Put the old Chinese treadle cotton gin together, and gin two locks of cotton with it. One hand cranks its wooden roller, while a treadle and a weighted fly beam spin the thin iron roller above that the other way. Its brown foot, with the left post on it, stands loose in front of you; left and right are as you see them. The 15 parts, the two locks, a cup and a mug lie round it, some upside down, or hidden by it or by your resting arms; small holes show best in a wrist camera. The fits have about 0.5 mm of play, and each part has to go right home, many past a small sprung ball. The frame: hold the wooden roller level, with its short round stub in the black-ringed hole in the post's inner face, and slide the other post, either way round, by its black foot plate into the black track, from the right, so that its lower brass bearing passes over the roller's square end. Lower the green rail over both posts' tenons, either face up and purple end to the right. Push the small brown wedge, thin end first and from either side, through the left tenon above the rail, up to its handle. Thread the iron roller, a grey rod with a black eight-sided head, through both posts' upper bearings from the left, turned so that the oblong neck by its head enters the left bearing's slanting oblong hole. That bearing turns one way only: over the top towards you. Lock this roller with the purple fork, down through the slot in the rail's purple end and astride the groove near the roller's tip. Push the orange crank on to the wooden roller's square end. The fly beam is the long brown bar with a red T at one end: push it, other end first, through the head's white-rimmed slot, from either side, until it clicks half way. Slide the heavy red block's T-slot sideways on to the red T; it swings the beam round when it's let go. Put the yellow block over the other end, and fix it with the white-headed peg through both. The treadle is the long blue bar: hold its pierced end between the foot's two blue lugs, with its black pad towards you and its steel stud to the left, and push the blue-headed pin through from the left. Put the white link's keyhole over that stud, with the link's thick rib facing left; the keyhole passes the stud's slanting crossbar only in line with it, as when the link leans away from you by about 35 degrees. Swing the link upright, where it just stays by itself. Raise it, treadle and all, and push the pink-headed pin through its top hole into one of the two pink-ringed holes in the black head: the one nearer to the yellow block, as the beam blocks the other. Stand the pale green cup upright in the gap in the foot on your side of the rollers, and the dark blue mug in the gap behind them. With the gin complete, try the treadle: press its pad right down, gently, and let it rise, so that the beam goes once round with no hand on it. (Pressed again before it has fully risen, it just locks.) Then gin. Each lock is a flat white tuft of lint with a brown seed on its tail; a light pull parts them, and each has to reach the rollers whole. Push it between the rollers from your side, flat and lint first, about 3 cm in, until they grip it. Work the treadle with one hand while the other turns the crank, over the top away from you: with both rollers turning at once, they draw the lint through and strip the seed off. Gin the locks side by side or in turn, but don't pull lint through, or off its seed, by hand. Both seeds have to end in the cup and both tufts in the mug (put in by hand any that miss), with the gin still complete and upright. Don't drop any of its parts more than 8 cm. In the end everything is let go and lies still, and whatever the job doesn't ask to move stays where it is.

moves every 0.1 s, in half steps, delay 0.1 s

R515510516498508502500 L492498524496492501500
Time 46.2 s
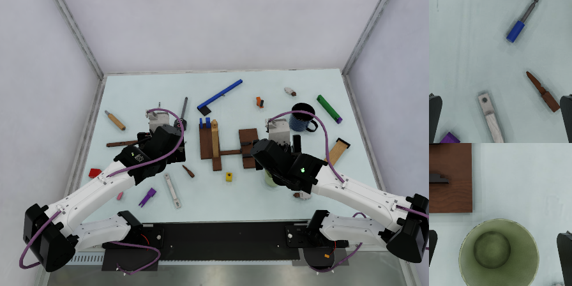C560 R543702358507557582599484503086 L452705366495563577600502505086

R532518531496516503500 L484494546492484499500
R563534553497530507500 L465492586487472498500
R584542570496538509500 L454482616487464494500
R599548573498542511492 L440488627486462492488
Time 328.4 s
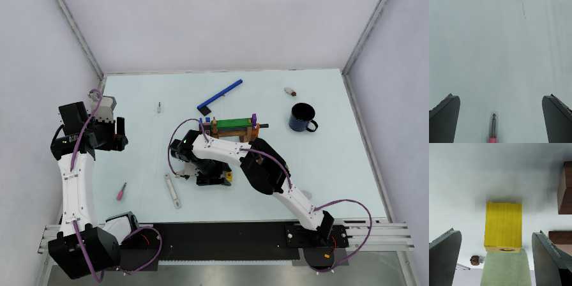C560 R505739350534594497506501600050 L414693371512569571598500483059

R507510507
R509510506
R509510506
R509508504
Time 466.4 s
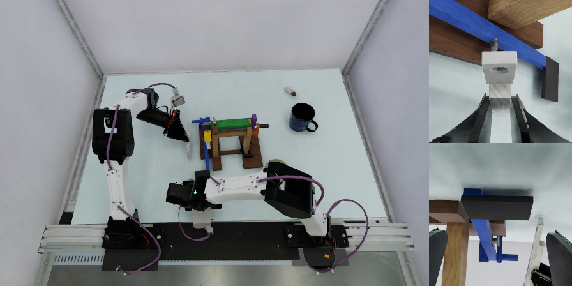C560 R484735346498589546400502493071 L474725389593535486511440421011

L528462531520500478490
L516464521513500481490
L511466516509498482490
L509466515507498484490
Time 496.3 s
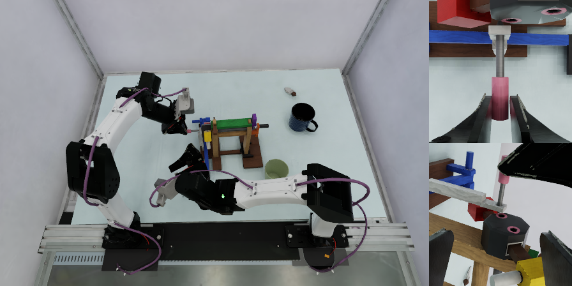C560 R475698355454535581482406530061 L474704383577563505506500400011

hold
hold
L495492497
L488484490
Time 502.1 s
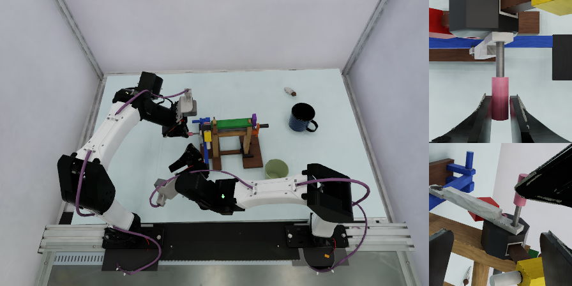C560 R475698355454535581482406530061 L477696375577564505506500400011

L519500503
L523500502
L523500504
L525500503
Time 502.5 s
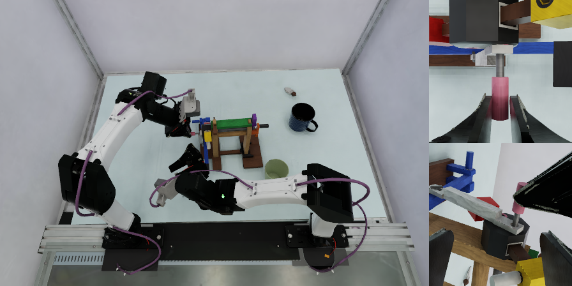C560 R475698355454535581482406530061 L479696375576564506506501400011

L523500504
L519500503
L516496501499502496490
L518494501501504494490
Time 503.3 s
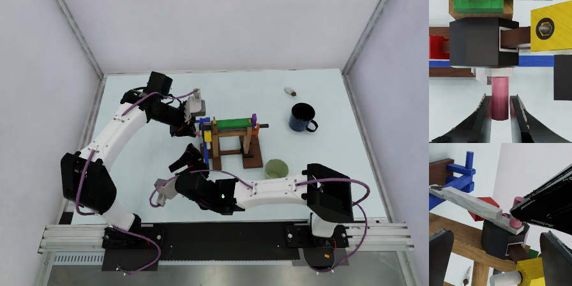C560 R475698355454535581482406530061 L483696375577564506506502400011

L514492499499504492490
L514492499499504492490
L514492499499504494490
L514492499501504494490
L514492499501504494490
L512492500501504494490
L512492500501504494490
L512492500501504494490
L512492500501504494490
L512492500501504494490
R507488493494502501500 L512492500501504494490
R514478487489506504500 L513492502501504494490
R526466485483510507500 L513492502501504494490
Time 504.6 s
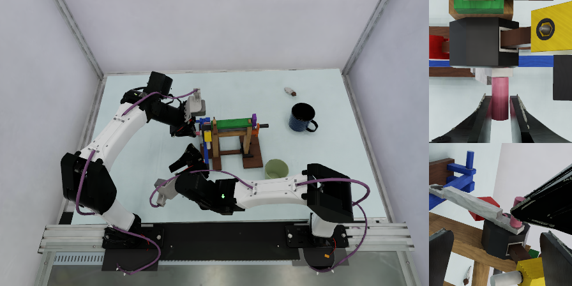C560 R476699355455537581480407531061 L483696375577564506507501400011

R532448484482512512500 L512492500501504494490
R539438491480516514500 L512492500501504494490
R548440497480518514500 L512492500501504494490
R558446504477522510500 L512492500501504494490
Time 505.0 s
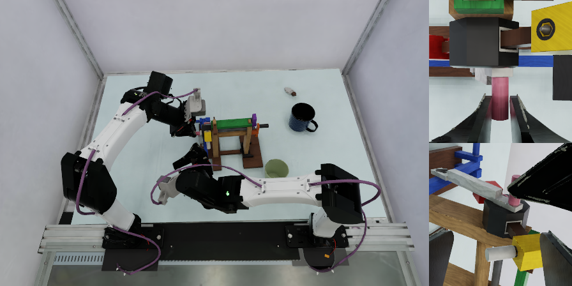C560 R480692353457541580487409539061 L483696375577564505507501400011

R567454508475522509500 L513492502501504494490
R579456520475526509500 L506496501501502496490
R593458531473528509500 L500500502502500498490
R609458541471532509500 L500500502502500498516
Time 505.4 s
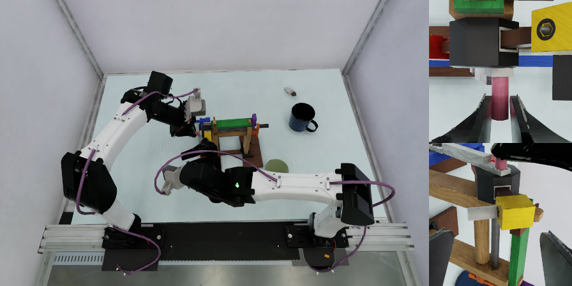C560 R490685354463547580495413549061 L483696375576564505507500400011

R618458543467534510500 L500500502502500498516
R632462545466538512500 L492480499502500498514
R642468543462540515500 L471468499
R650480539462540515500 L455452500499494508500
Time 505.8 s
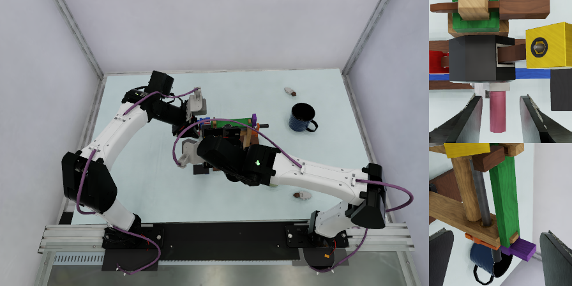C560 R505679361473555579508419559061 L485694375580560504504501400026

R649486533461540517500 L448442495498494511500
R643492524463538521500 L450444491495496515500
R638496519464536523500 L460450481491498520500
R628500511467536529500 L491460471489502527506
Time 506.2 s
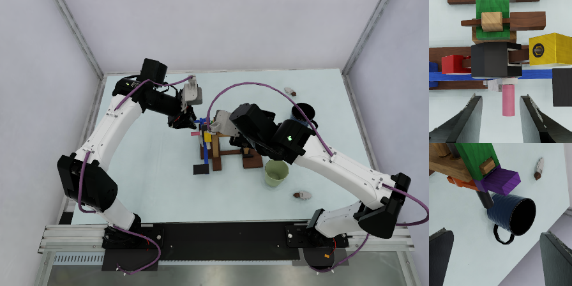C560 R531676369486566574532433567061 L484680377581558506503505400026

R621500508469536530500 L515472463485504531506
R611500504472534536500 L547490455487504539516
R604500503474534537500 L563508454488502545512
R596502504479532541500 L569526455491496549519
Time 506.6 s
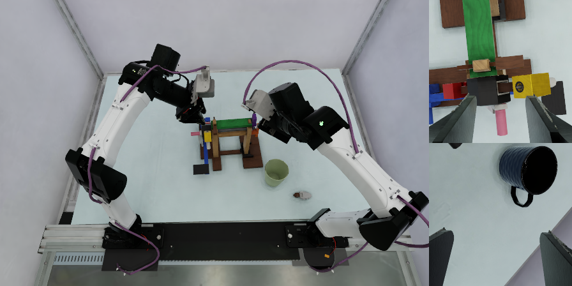C560 R552677372492574567556447564061 L497672371578562496492503400043

R590502504483532542500 L570534463495492550511
R582504505488532543500 L569546467501488549514
R580508505492532544500 L568550471507486548507
R577516508494530546500 L563564476510486545505
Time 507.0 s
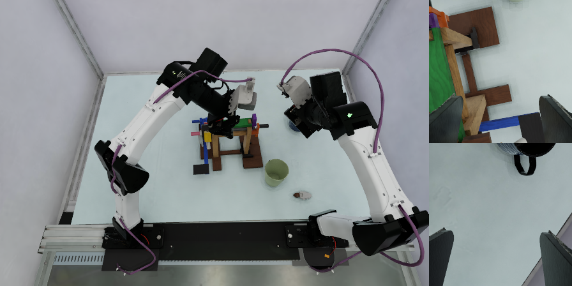C560 R568677373493576565574460554061 L516674362570570488484500401057

R576524512496530545500 L560570483514486542500
R570534517498530545500 L555582490517484539500
R566536524502530546500 L554586496523484536500
R560540528504530544500 L555590498526486530500
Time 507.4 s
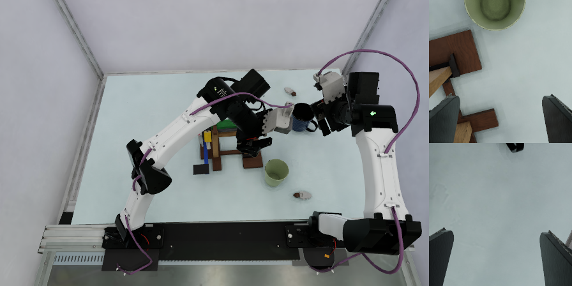C560 R583680374493575565590477537061 L533685352560579486479498402059

R556542530504528544500 L560590503529486525500
R538536532505522536500 L557590510530486519500
R526534530502516530500 L551598513530486519500
R507522525502508522500 L534594520528486517500
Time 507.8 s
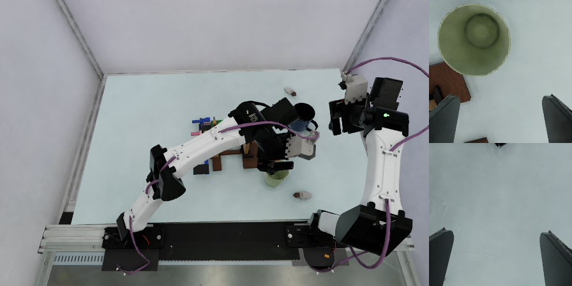C560 R593686375492573568597492521061 L546699344553584488476501403059

R502514520501502516500 L523580526527486515500
R499510514500500512500 L507556535527486513500
R500512512500500510500 L497538541524484510500
R502512510499500508500 L486524545522484510500
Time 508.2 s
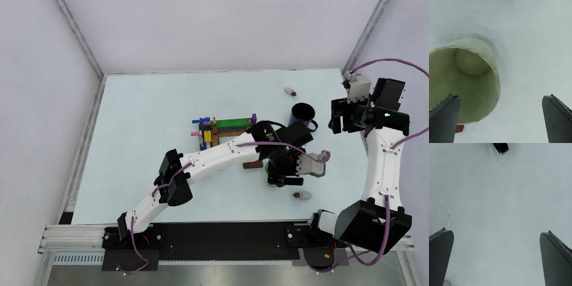C560 R593686377489572569598496519061 L554710339551586492475505403059

R502512510498502509500 L478518547520484510500
R501512508497502507500 L474512548520486510500
R499510506 L474512544519486513500
L471510542519488513500
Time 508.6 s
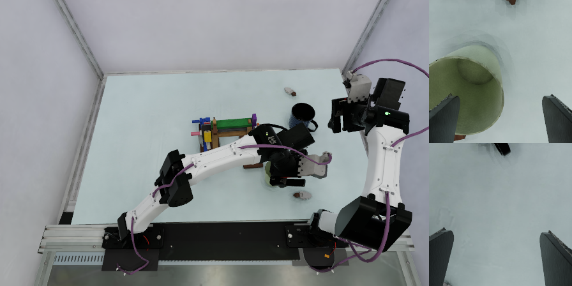C560 R593688378487572568598500518061 L555712340551586493476507403059

L471508542517488513500
L473508540516488511500
L474506533514490512500
L478506522510492510500
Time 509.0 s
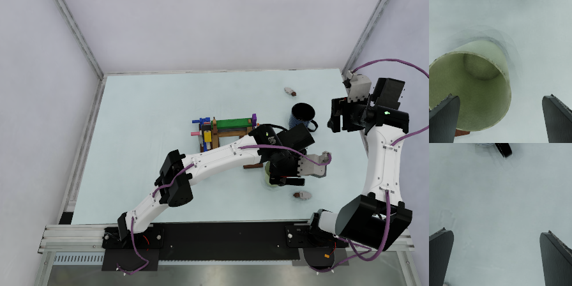C560 R593688378487572568598500518061 L554712342549587497478510403059

L483498517507494507500
L490496512505496503500
L493494507
L499494504
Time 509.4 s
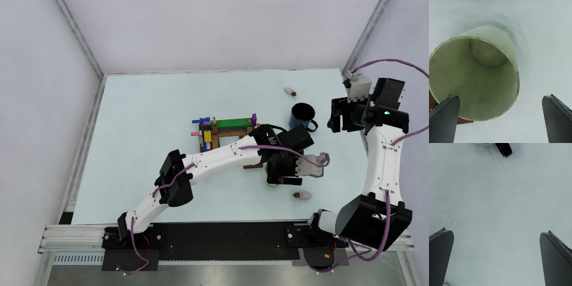C560 R593688378487572568598500518061 L551714344546589502480513403059

L500494502
L500494500
L502494500
L502494498
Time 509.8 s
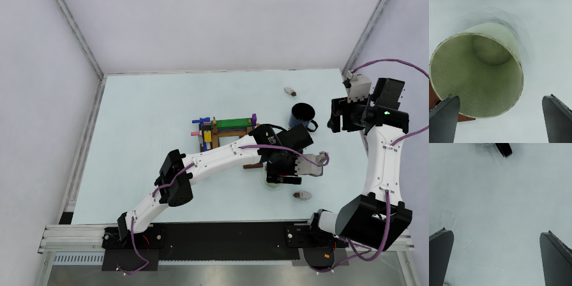C560 R593688378487572568598500518061 L551714345545589503481513403059

L502494498
L502494498
L502494498
L502494498
L502494498
L496498489500516498490
L490502481500528498490
L488512480500536498474
L495514483501536494480
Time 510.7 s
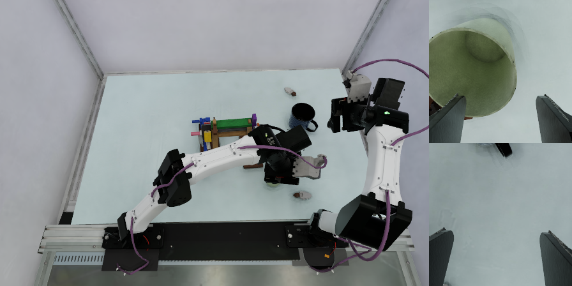C560 R593688378487572568598500518061 L549715343543590499475511404048

L506506491502528491486
L512510498502518491500
L519508503502512489500
L516514501501508492500
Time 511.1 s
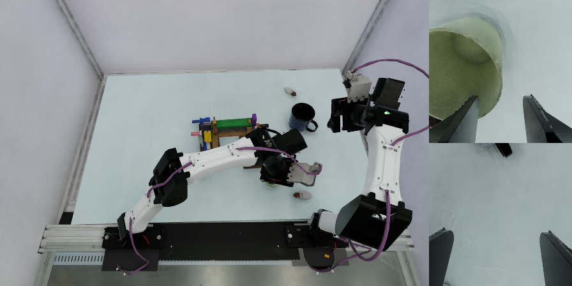C560 R593688378487572568598500518061 L547719341543590494464511407031

L513510502501506494500
L513506502501504494500
L513508502501504494500
L511514502501504494500
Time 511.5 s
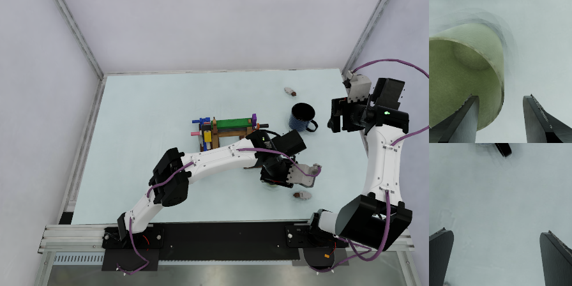C560 R593688378487572568598500518061 L548721342544590494464512408031

L511514502499504494500
L511508502501504494500
L513498502501504494500
L512496500501504494500
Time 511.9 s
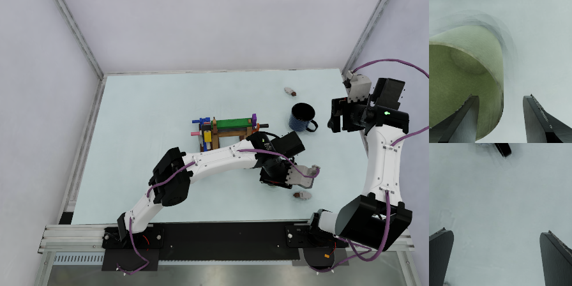C560 R593688378487572569598500518061 L548723342544590494463512408031

L510496498501504494500
L510496498
L510496498
L508492499
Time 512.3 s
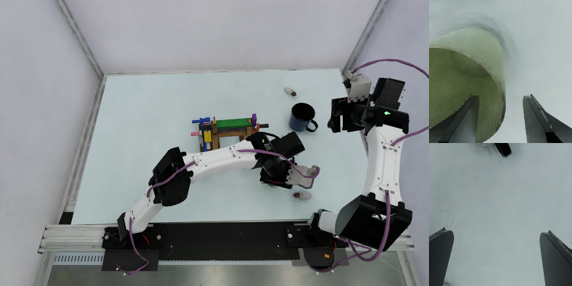C560 R593688378487572569598500518061 L548724342545589494463512408031

L506492499
L504494499
L502496500
hold
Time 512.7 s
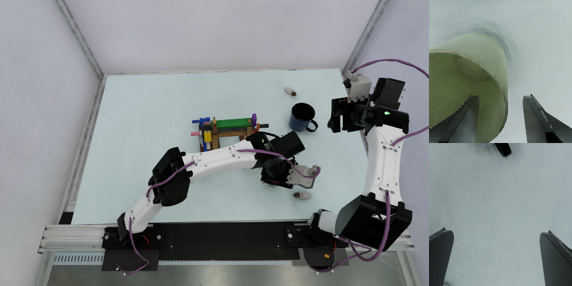C560 R593688378487572569598500518061 L549722342547588493462513408031

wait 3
L500508498
L499514496
L499516496
L501512496498500502469
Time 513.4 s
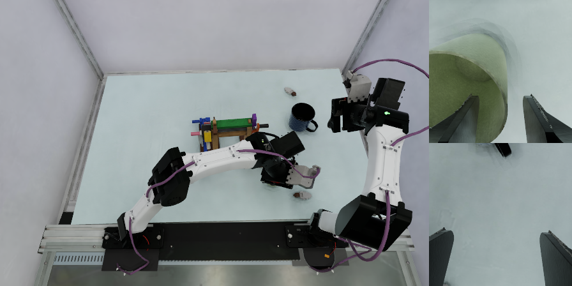C560 R593688378487572569598500518061 L549723342546588493462513408031

L504504497500498500469
L504500499500500500481
L504500499
L504500499
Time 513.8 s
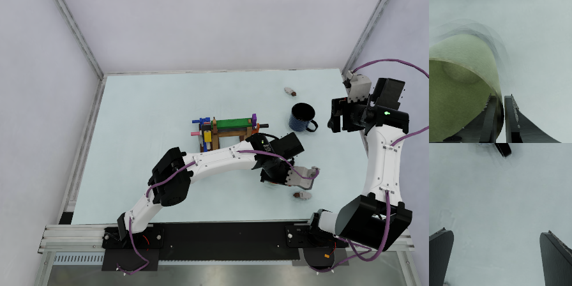C560 R593688378487572569598500518061 L549724342546589493462512408004

L504500499
L504500499
L504500499
L504500499
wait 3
L500504500
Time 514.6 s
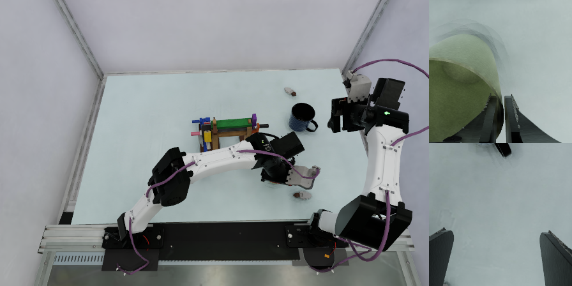C560 R593688378487572569598500518061 L549723342547588493462513408004

L498506500
L498508500
L496510501
L496510499
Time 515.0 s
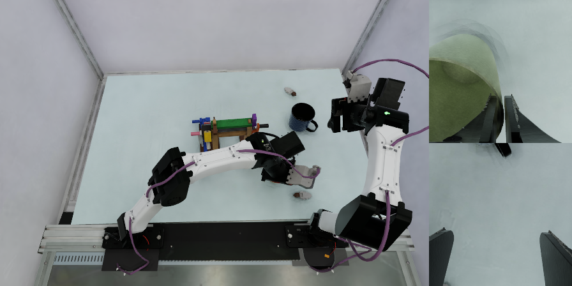C560 R593688378487572569598500518061 L550723342547588493462513408004

L496510501
L498508500
L498484500
L498456498
L472428513498494500497
L442416525496488501497
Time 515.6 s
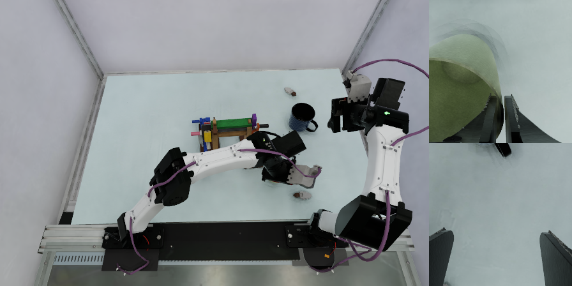C560 R593688378487572569598500518061 L550720342546588493462513408004

L410440531493486505497
L393446536491484504497
L390452533492484499497
L423462514493490497497
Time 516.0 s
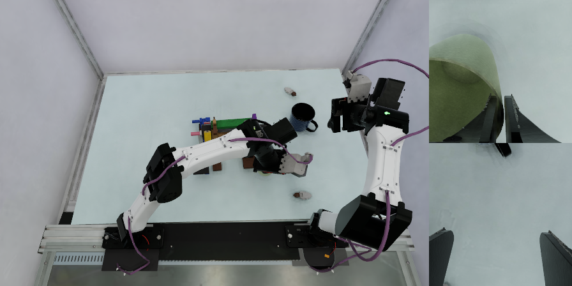C560 R593688378487572569598500518061 L537715349542590494470508405004

L432478508493494497497
L432492508493494497497
L428500509491494498497
L432498519495492495497
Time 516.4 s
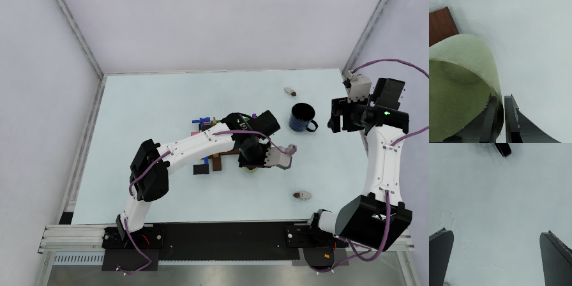C560 R593688378487572569598500518061 L525717350539592492475502403004

L449488524498494488497
L461490517500498488497
L468492512500500488497
L476492511502502489497
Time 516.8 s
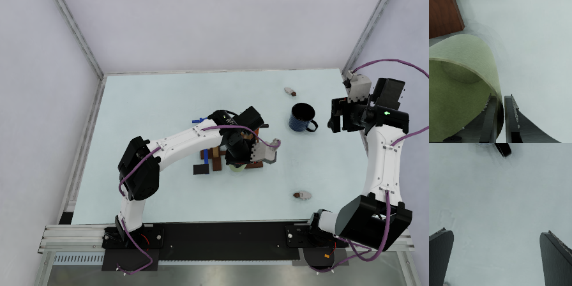C560 R593688378487572569598500518061 L517718354539592492481500402004

L483492509502504489497
L488490510502504489497
L492488512502504489497
L490490512502504489497
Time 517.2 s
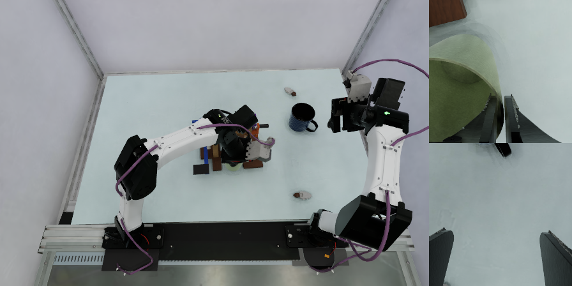C560 R593688378487572569598500518061 L514720356539592492482499402004

L490490512502504489497
L490494510502504491497
L493490505502504491497
L496488501502504491497
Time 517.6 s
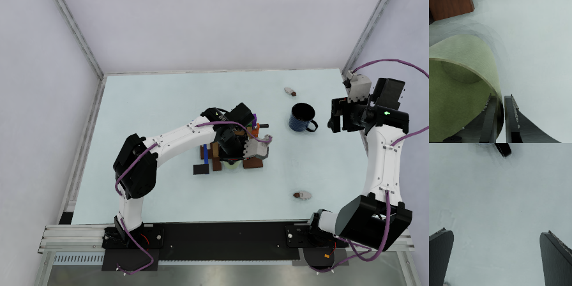C560 R593688378487572569598500518061 L513721358540591492482499402004

L499486496502504491497
L499486496501504492497
L497486496501504492497
L497486496501504492497
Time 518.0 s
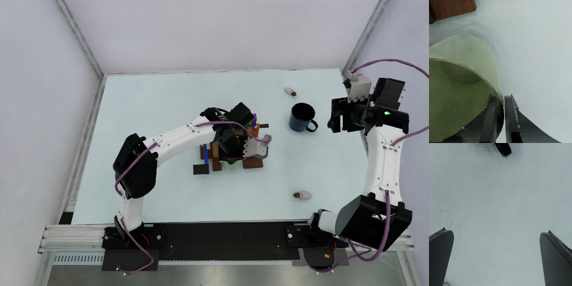C560 R593688378487572568598500518061 L513721358541591492482499402004

L497486496503504493497
L500486500503502493497
L502490502
L502498502
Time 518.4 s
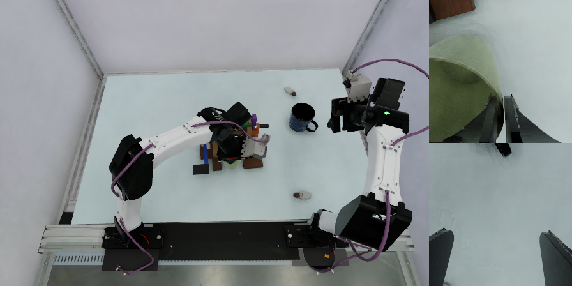C560 R593688378487572568598500518061 L513718358544590492480501402004

L500504500
L498506500
L498506498
L498506498
L500506498
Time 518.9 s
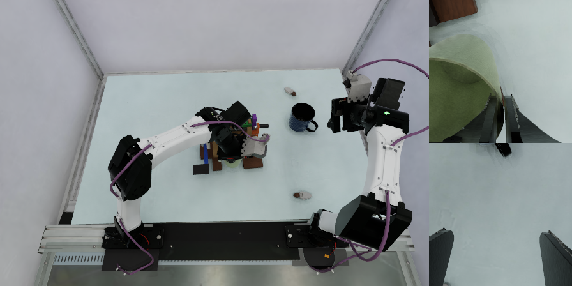C560 R593688378487572568598500518061 L513718358544589492480501402004

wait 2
L500510502
L499518506
L499524508500500502497
L500530510
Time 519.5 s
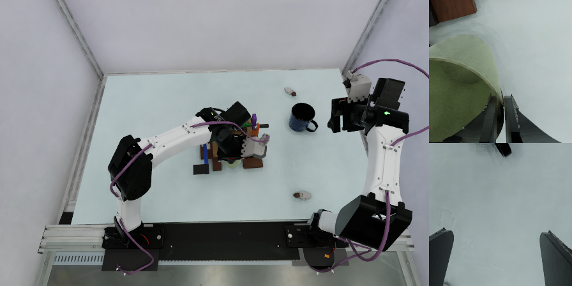C560 R593688378487572568598500518061 L513720358544589492480501402004

L500526510
L500528510501500504497
L499530508
L499532508
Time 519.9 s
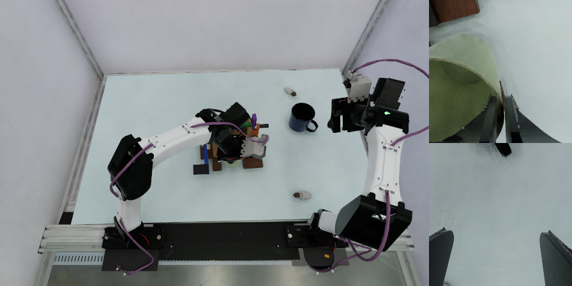C560 R593688378487572568598500518061 L513721359545589493481502402004

L498536509501498506497
L498536511501498506497
L498534513501498506497
L498528513501498506497
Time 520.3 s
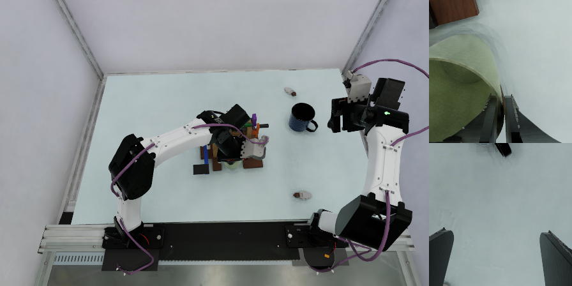C560 R593688378487572568598500518061 L513723359544589493481502402004

L496524511501498506497
L496520509501498506497
L495520507501500506497
L495520507501500506497
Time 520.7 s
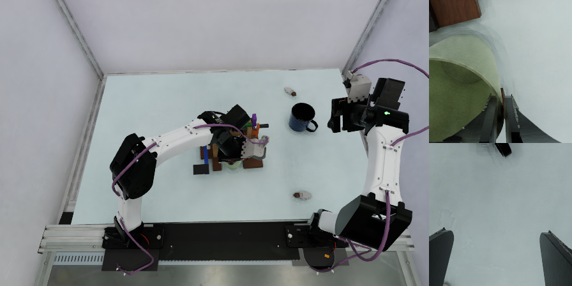C560 R593688378487572568598500518061 L514724360545589493481502402004

L495518507501500506497
L493518507501498506497
L493514505
L495514505
L494514503
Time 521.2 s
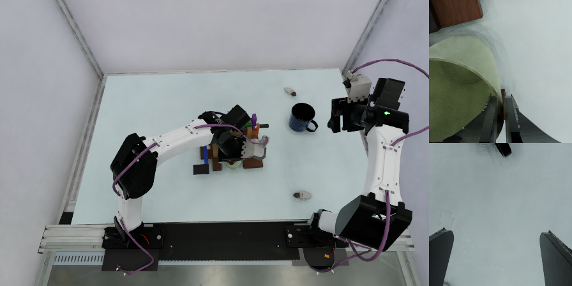C560 R593688378487572568598500518061 L514724360544589494481503402004

L494514503
L494514501
L494512501
L494512501
L494512501
L494512501
L494512501
L494512501
L494512501
L494512501
R500510522494504503500 L496508501
R501520547489508504500 L500504500500500500497
R497534572483512505500 L500504500500500500520
R494538591483516505500 L500504500500500500520
R494532597486518503500 L498504500500500502517
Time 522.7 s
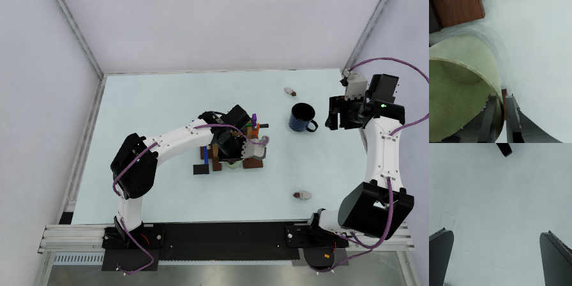C560 R592695384487579560599505515061 L513726361543590494481503402021

R501508573496516501500 L501490496
R500506575498518498500 L505464495
R494512578498518498500 L505450495
R488522590495520497500 L505438493
